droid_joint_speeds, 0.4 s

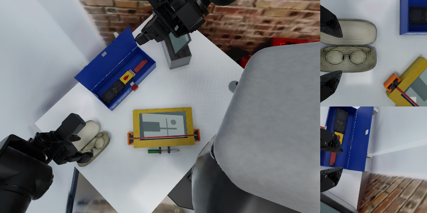R joints 60 -130 -50 -125 -137 6 -46, 488 -123 232, 55 17 -82, 19 -98 -7, 30. L joints 63 123 34 -108 41 27 -43, 385 298 84, -10 -17 -98, -100 3 9, 69. Camera 183 100 854, 13 -14 -98, -72 -69 0

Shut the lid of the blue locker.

[0.10, -0.51, -0.13, 0.66, -0.49, 0.16, -0.04, 0.68, 0.00, 0.00, 0.00, 0.01, 0.00, 0.00, 0.00, 0.24]
